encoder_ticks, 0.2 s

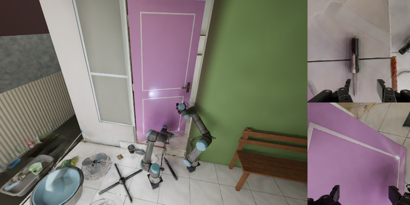R joints 111 -106 62 -87 -125 -72, 366 -184 919, 71 -34 -62, -66 1 -75, 88. L joints 40 -64 98 -124 -90 -102, 493 -79 233, 0 0 -100, -78 62 0, 50. Camera -954 787 1932, 79 -36 -50, -40 -91 2
3313,841,2757,1056,627,1224,88,2500,1322,3165,634,1022,891,50

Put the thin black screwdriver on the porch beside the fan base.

3313,841,2757,1056,627,1224,88,2456,1368,3135,618,1022,852,50
